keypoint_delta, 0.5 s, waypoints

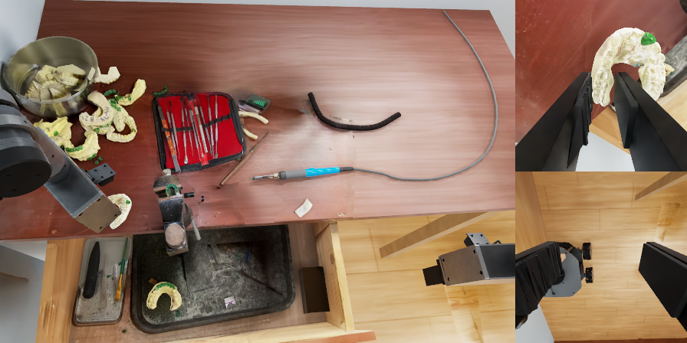R 390 567 80, 0 100 1, 100 0 5, 72. L -224 576 189, 2 100 2, 73 0 -68, 19. Camera 623, 8 90 42, 100 -9 0

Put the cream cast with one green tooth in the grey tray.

L512497471499499508500500495
